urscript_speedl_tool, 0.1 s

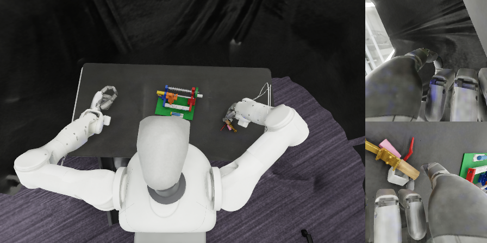R 264 1201 391, -43 83 -35, -52 -55 -66, 28, tips -39 -81 196, -36 -116 196, -17 -77 100, 3 -78 93, 23 -84 83. L -329 1055 494, 83 18 53, -56 34 76, 0, tips -37 91 189, -37 96 189, -20 75 101, 1 77 96, 18 80 85. Camera 1240, 1 95 30, 100 -1 0

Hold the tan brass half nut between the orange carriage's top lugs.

speedl(in_tool([-0.004, -0.008, 0.009, -0.11, 0.03, -0.06]), a=5) # right
rq_move(182) # right
set_thumb([0.000, 0.000, 0.000]) # right
set_index([0.000, 0.000, 0.000]) # right
set_middle([0.000, 0.000, 0.000]) # right
set_ring([0.000, 0.000, 0.000]) # right
set_little([0.000, 0.000, 0.000]) # right
speedl(in_tool([0.000, 0.000, 0.000, 0.00, 0.00, 0.00]), a=5) # left
rq_move(255) # left
set_thumb([0.000, 0.000, 0.000]) # left
set_index([0.000, 0.000, 0.000]) # left
set_middle([0.000, 0.000, 0.000]) # left
set_ring([0.000, 0.000, 0.000]) # left
set_little([0.000, 0.000, 0.000]) # left
